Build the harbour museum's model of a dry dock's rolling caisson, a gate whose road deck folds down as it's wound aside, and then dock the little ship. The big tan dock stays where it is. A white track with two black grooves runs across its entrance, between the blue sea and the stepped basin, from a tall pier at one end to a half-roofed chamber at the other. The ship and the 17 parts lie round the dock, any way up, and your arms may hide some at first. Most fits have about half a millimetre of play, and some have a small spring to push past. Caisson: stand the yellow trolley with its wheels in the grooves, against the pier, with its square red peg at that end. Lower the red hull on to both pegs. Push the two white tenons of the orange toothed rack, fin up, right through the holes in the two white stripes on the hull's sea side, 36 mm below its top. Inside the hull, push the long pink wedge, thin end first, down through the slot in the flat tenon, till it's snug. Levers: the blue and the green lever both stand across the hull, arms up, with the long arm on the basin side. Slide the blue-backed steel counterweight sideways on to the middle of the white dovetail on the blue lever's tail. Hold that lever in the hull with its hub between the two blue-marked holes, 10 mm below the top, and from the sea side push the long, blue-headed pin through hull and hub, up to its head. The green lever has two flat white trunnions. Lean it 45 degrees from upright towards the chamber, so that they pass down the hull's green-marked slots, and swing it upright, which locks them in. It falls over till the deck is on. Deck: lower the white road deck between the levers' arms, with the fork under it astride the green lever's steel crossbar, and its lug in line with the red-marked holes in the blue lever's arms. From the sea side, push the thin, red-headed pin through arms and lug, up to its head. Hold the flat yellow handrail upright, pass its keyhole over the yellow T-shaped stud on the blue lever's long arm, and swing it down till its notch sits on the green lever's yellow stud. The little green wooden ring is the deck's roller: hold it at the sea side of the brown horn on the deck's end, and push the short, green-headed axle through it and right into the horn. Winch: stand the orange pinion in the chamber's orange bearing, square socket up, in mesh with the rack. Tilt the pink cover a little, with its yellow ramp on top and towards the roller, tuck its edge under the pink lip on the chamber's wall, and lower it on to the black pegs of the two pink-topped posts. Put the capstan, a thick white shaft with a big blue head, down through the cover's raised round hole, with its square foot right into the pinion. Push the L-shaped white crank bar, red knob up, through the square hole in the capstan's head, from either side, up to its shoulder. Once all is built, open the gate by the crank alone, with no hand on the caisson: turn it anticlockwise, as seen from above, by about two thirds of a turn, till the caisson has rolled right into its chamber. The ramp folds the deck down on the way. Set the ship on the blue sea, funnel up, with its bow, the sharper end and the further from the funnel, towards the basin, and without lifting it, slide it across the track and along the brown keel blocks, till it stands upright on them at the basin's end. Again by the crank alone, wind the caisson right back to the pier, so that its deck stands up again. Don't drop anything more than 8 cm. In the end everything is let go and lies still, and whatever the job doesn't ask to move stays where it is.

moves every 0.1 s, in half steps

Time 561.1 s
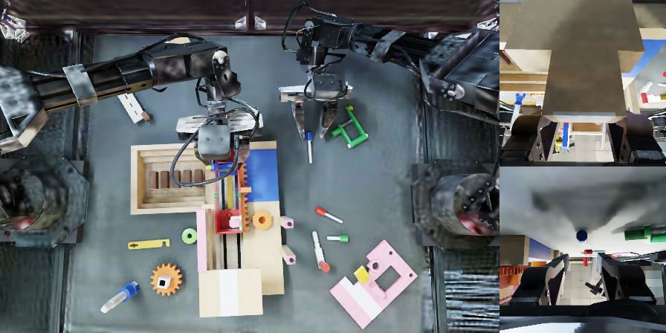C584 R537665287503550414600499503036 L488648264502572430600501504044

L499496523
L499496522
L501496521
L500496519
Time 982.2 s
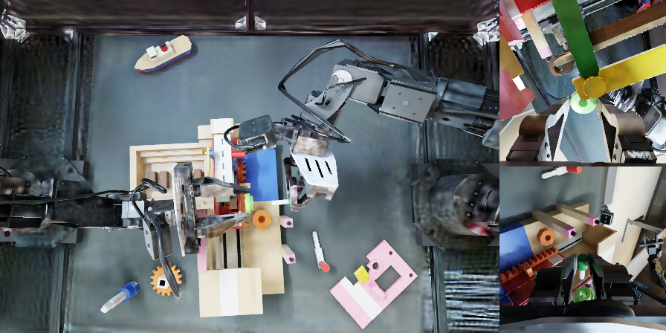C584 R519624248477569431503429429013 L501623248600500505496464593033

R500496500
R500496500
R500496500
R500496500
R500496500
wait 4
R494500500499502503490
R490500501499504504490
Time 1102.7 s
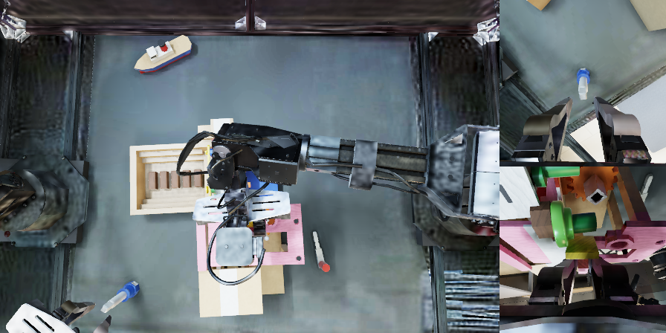C584 R501635230512571431599488505012 L433638199501600503579501439026

R499492503
R499496503
hold
hold
R499498504
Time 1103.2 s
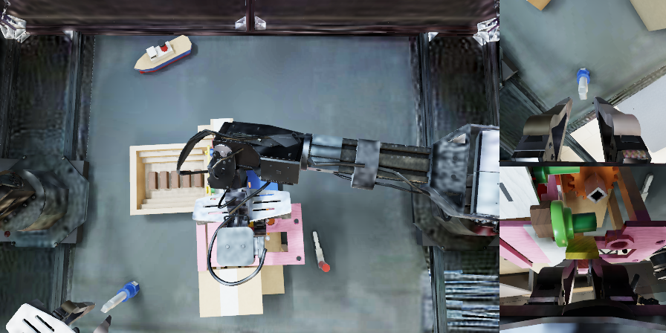C584 R501634230512571431599489506012 L433638199501600503579501439026

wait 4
R498500501
R496502501
R494500500
R494502500
R492502501
R492504501
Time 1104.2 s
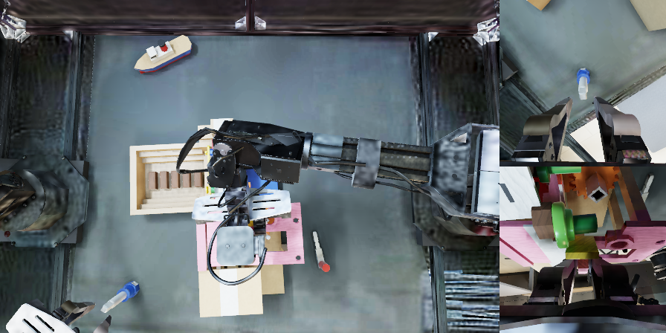C584 R501634230511571431599490506012 L433638199501600503579501439026

R491502499
R489506499
R491508497
R493512498
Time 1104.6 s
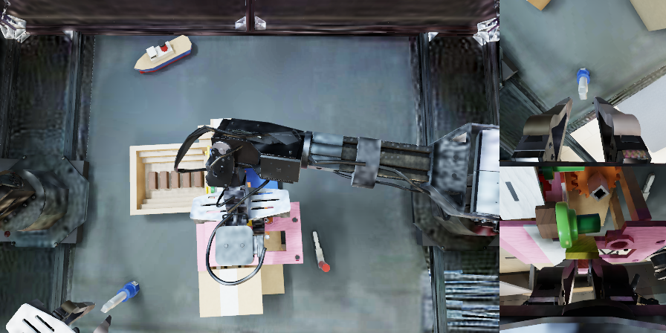C584 R500633231511572431599491506012 L433638199501600503579501439026

R493512498
R493512498
R493512498
R493512498
R493512498
R493512498
R494512496
R493512498
R493512498
R493512498
R493512498
R493512498
R495510497
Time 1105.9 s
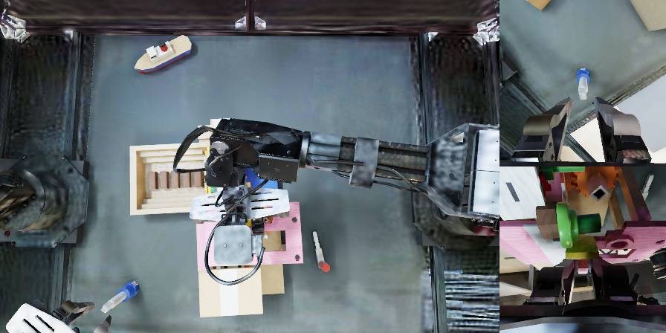C584 R500633231512571431599490506012 L433638199501600503579501439026

R495510497
R495510497
R495510497
R495510497
R495510497
R495508497
R495508497
R495508497
R495508497
R495508497
R495510497
R495510497
R497512497
R497512497
R497514497
R497514497
R497516497
R497516497
R497516497
R497518497
R497518497
R496518495
R497520497
R497522497
R496522495
R494520496
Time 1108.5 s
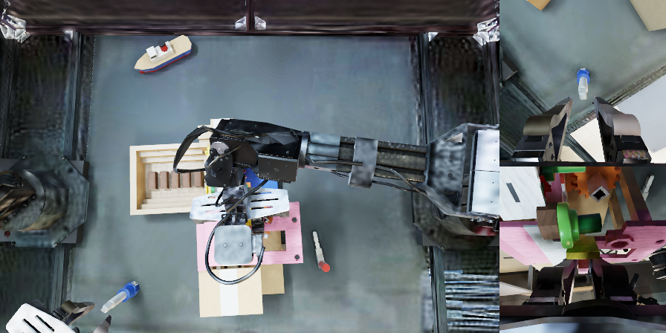C584 R500633230512571431599490507012 L433638199501600503579501439026

R494520496
R494522496
R494520496
R492520496
R492520496
R492520496
R492518496
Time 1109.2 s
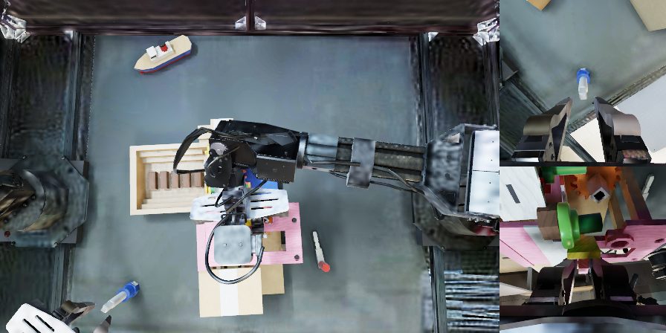C584 R500634230513571431599489507012 L433638199501600503579501439026

R492516496
R492516496
R492516496
R492516496
R492516496
R492516496
R492516496
R492516496
R492516496
R492516496
R492516496
R492516496
R492516496
R492516496
R493516498
R495514497
R497514497
R499514498
R499512498
R501510497
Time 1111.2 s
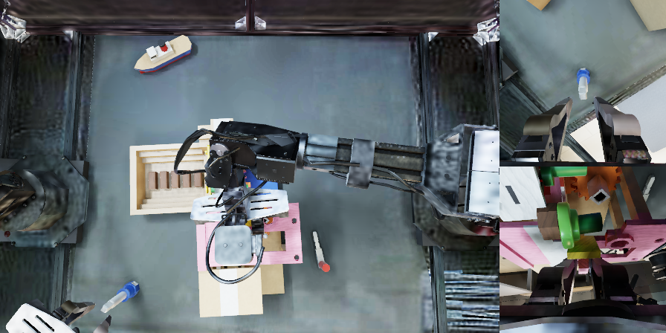C584 R500635230512571431599489507012 L433638199501600503579501439026

R499508498
R500506500
hold
R504502501
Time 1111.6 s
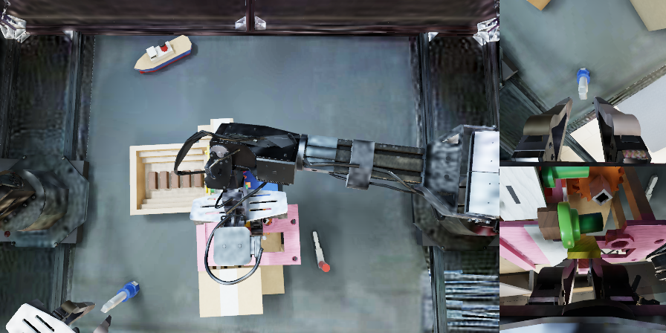C584 R500635230511571431599490505012 L433638199501600503579501439026

R504502501
R504502501
R506502500
R504502501
R505502503
R506502500
R505502503
R504502501
R506502500
R506502500
R506502500
R506502500
R506502500
R505500503
R504502501
R505500503
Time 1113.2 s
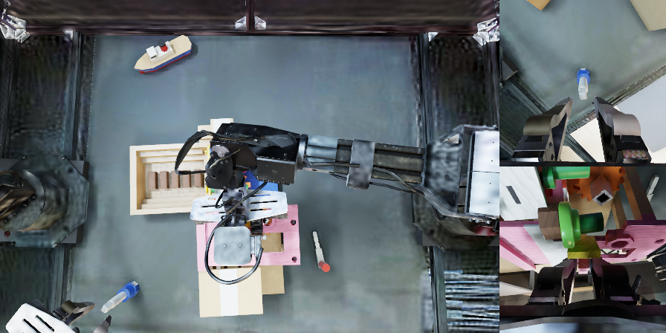C584 R500635230511571430599490505012 L433638199501600503579501439026

R503500501
R501502502
R499502503
R497502503502498499490
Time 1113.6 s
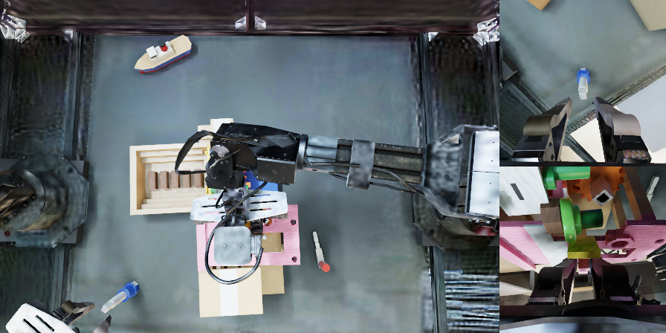C584 R500635230511571431599490505012 L433638199501600503579501439026

R494502502
R492502503
R491504499500498500490
R491504499
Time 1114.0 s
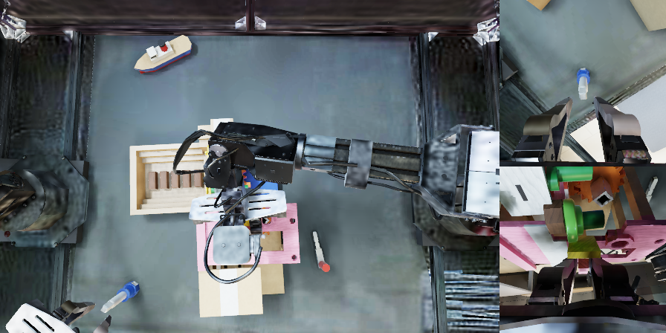C584 R500635230512571431599490506012 L433638199501600503579501439026

R493506498501498502490
R493506498501498504490
R493508498500498506490
R495508497500498506490
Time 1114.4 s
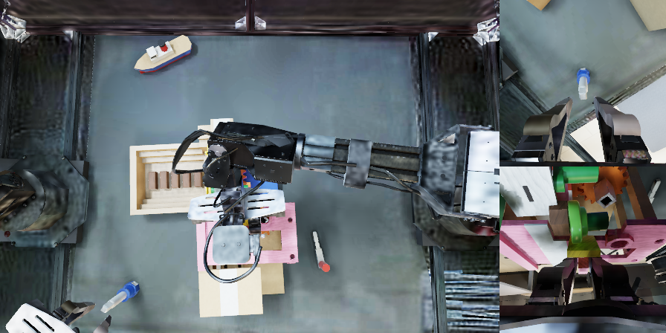C584 R499636230511572431599492507012 L433638199501600503579501439026

R499508498500498506490
R501510497
R501510497500498506490
R503512497500498506490
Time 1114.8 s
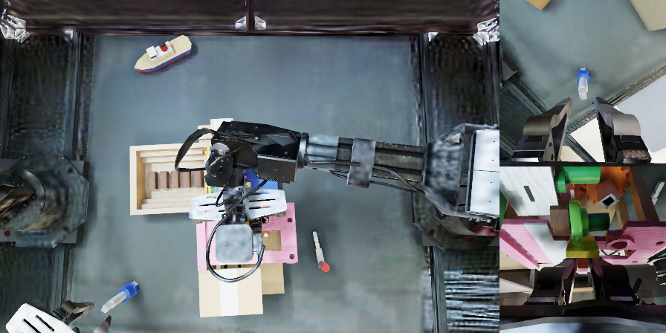C584 R499636230508571431600494506012 L433638199501600503579501439026

R501512497
R501510497
R501510497
R501512497
R501510497
R501510497
R501512497
R501512497
R501510497
R501510497
R501510497
R501510497
R501510497
R501510497
R501510497
R501510497
R501510497
R501512497
R501510497
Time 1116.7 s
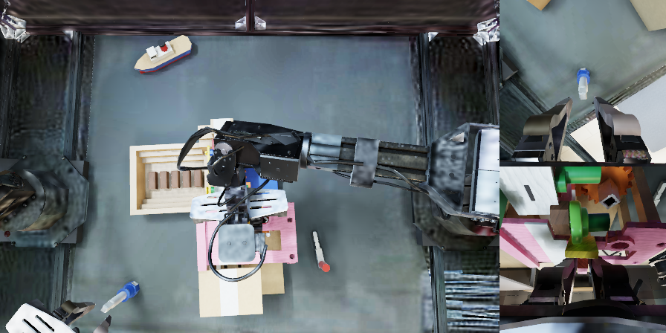C584 R499636230507571430600497506012 L433638199501600503579501439026

R501510497
R501510497
R503508497
R503506497
R503504497500500500490
R503502497
R505504496501500502490
R504506494
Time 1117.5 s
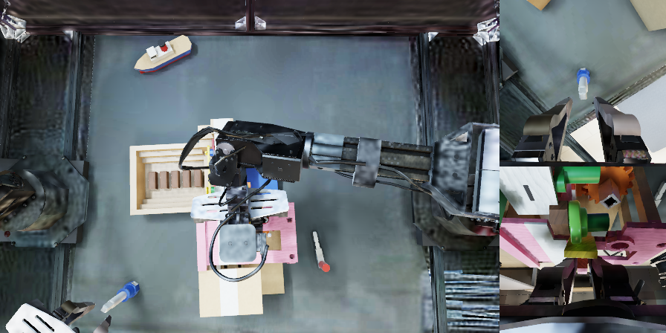C584 R499636230505571430600498505012 L433638199501600503579501439026

R506506494
R508506491
R506506494500496500490
R507506496
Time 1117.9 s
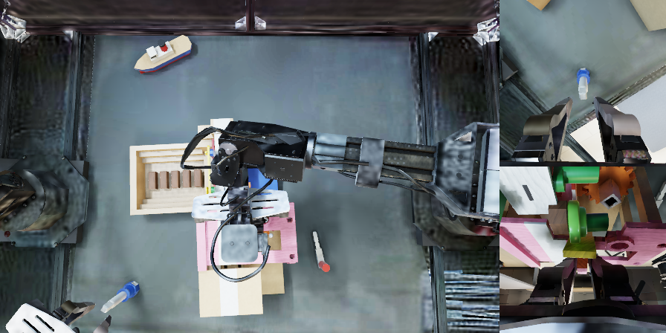C584 R499636230504572430600499504012 L433638199501600503579501439026

R507508496
R507508496500496500490
R507508496
R507508496500496500490
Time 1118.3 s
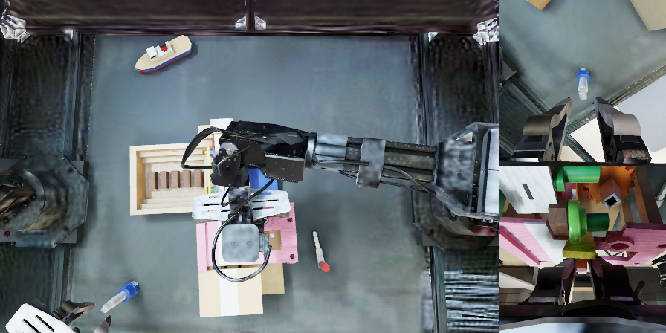C584 R499636230504571430600500505012 L433638199501600503579501439026

R506510498
R506510498501498502490
R506512498
R506510498
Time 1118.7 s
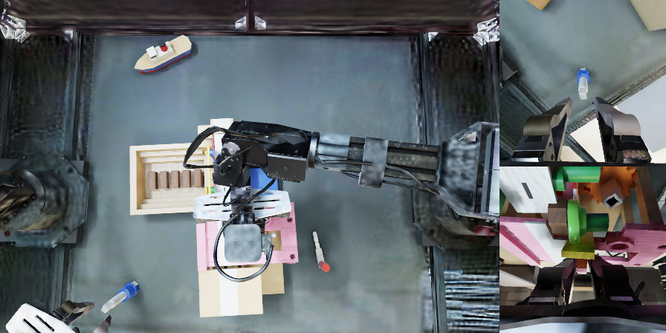C584 R499636230502571430600501505012 L433638199501600503579501439026

R506512498501496502490
R506512498
R504512499
R506514498501498502490
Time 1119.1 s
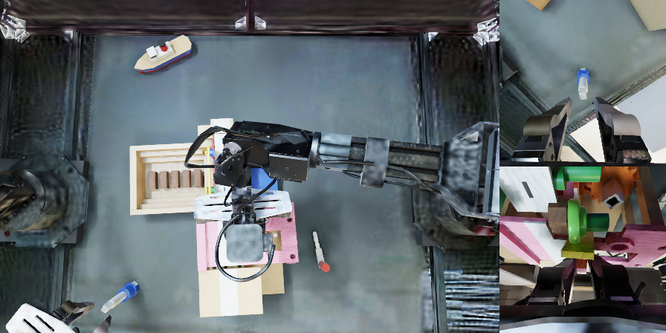C584 R499636230501571429600503505012 L433638199501600503579501439026

R506514498
R504512499
R506512498
R506514498
R506514498
R506514498
R504512499
R506512498
R506514498
R506514498
R506512498
R506512498
R506512498
R506512498
R506512498
R506512498
R506512498
R504510499502496493490
R504506499501498491490
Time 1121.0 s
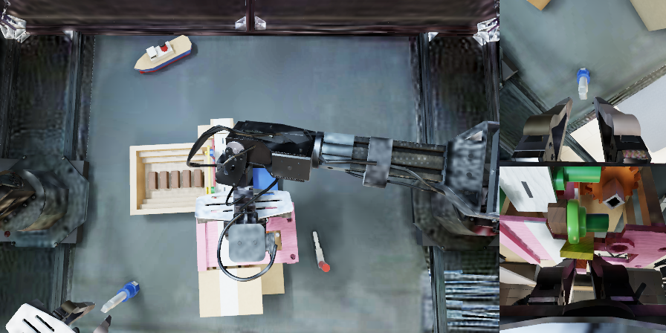C584 R499636230500571429600504504012 L433638199501600503579501439026

R502506499502498487490
R502502499502500487490
R501500497502500487490
R499496496500500487490
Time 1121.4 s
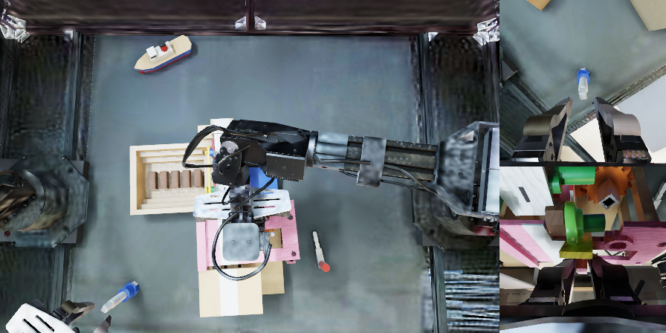C584 R499636231505571430600498504012 L433638199501600503579501439026

R498498494499502492490
R502500493500502494490
R501502491
R503500491499504496490
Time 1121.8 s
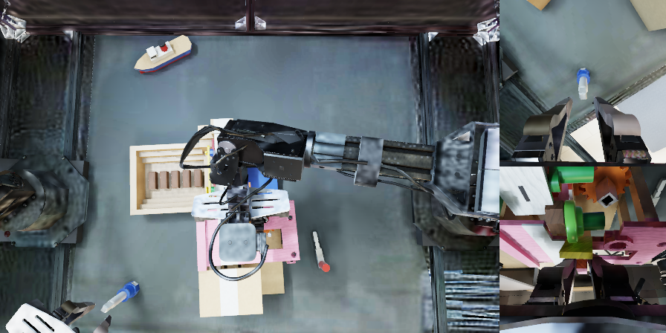C584 R499635231505571430600496503012 L433639199501600503579501439026

R503500491
R504500492
R504498492
R504500492
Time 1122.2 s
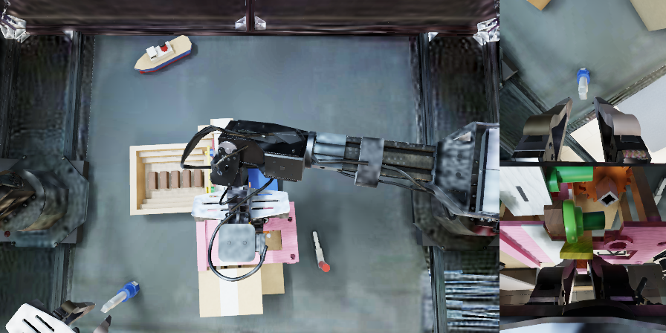C584 R499635230504571430600496502012 L433639199501600503579501439026

R504500494
R503498497
R505500496
R504500494
R504500494
R503500497
R504500494
R504500494
R505500496
R503498497
R504498494
R504500494
R503500497
R503498497
R504500494
R504500492
R503500491
R503500489
R503500489
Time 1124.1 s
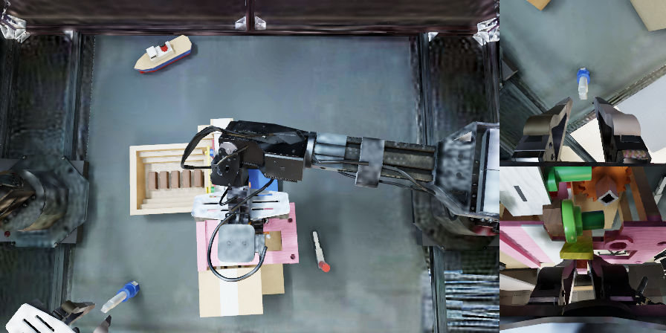C584 R499635230504571429600495501012 L433639199501600503579501439026

R503500489
R503500489
R503500489
R503500489
R503500489
R503500489
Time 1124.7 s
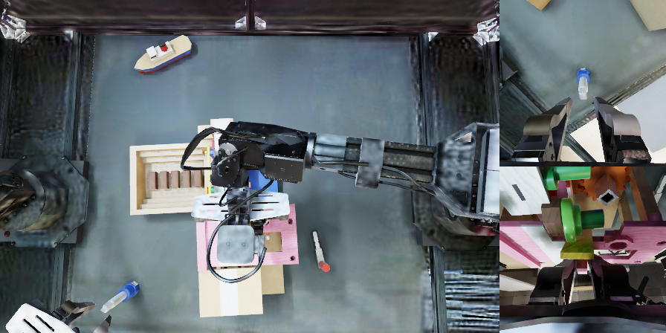C584 R499635230504571430600495501012 L433639199501600503579501439026

R503500491
R502500493
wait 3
R499500498
R498500501
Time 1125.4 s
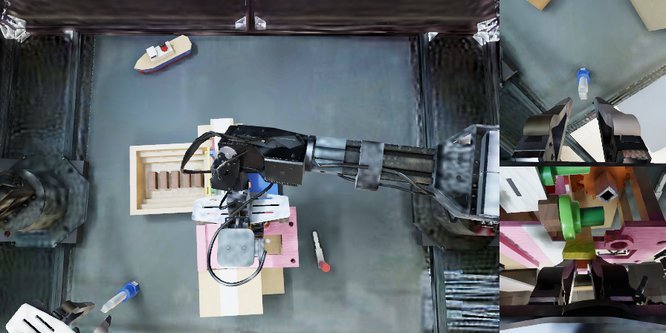C584 R499636229505571430600494501012 L433639199501600503579501439026

R495500504
R494500506
R494498506
R494500506
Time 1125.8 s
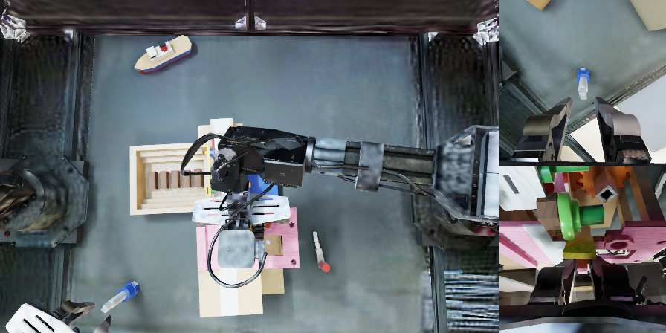C584 R499636228506571430600494502012 L433639199501600503579501439026

R494502506
R494502506499500503490
R494502506499500504490
R494504506
R496504508499500504490
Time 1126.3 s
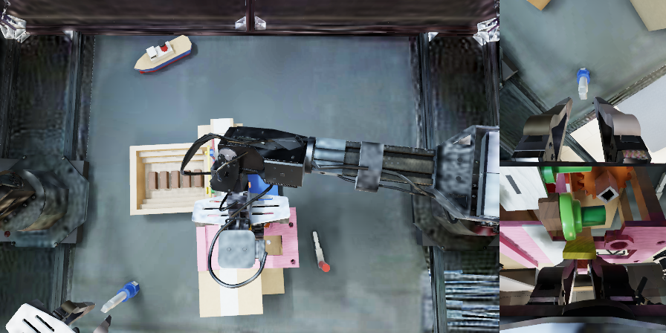C584 R499636228505571430600495502012 L433639199501600503579501439026

R496504508500500506490
R496504508500500506490
R498506507
R496506508
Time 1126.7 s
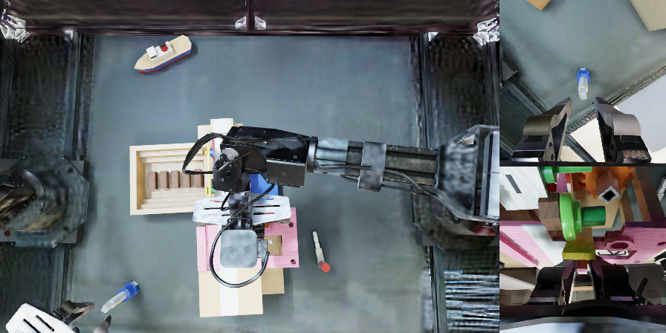C584 R499636228504571430600497502012 L433639199501600503579501439026

R498506507
R497506505
R496506508
R497506505
R497506505
R496506508
R497506505
R497506505
R498506507
R498506507
R497506505
R496506508
R498506507
R497506505
R497506505
R497506505
R497504505
R497506505
R497504505
R497506505
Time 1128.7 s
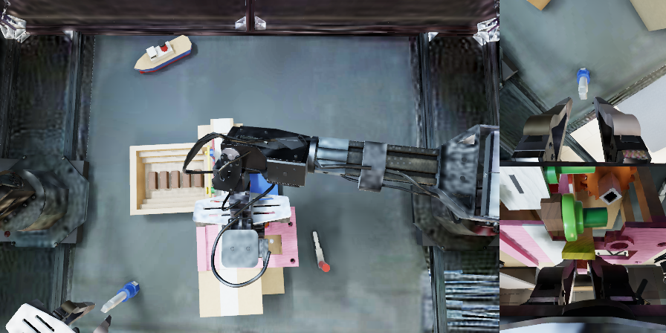C584 R499636228503571430600498503012 L433639199501600503579501439026

R497502505
R499504504
R499504504
R499502504
R499502504
R499502504
R498502507
R498504507
R497502505
R499502504
R500504506
R500502506500502500490
R500502506
R501502508
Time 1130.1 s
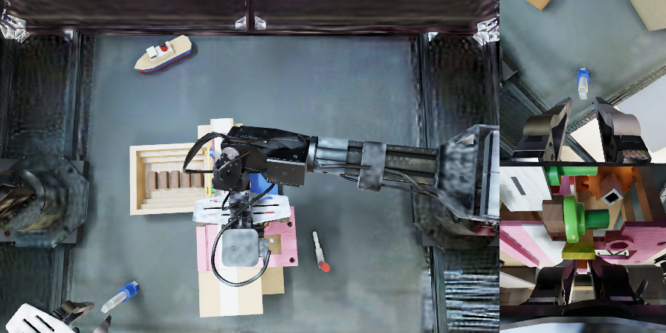C584 R499636228503571429600499503012 L433639199501600503579501439026

R500502506
R499502509
R499502509500502500490
R499502509
R501504508
R501502508
R500502506
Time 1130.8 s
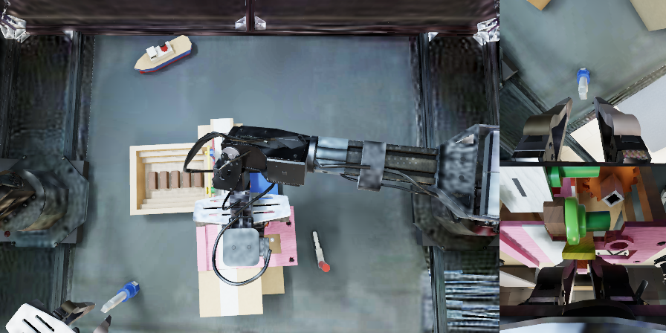C584 R499637228503571429600500503012 L433639199501600503579501439026

R502502506
R502502506
R500500506
R501500508
R500500506
R500500506
R500500506
R501500508
R501500508
R501500508
R500500506
R500500506
R500500506
R501500508
R501500508
R500500506
R500500506500502500490
R499502504501502502490
R501502504
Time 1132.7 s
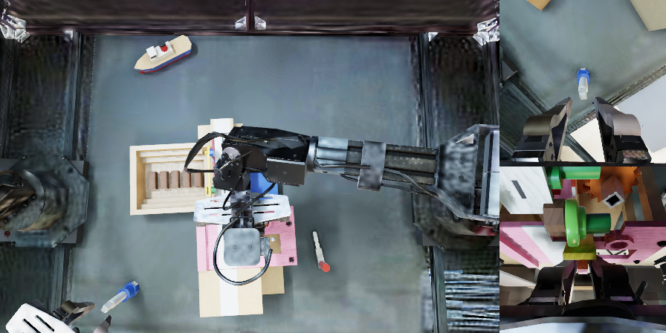C584 R499637228502571429600500504012 L433639199501600503579501439026

R501502502501502502490
R501504502501502504490
R502506499
hold
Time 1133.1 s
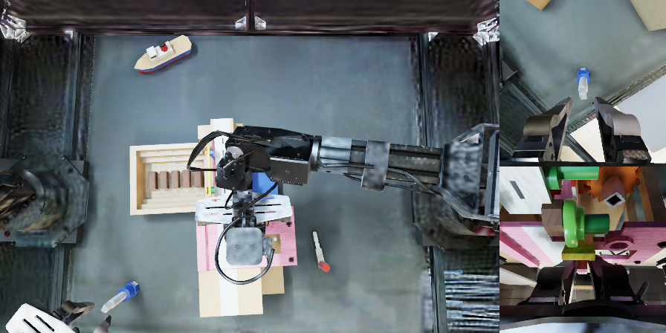C584 R499637228500570429600502502012 L433639199501600503579501439026

hold
R501504502
R501504502
R501504502
R501504502
R501504502
R501504502
R501504502
R501504502
R501504502
R501504502
R501504502
R501504502
R501504502
R500502500500500500514
R501500502500500500510
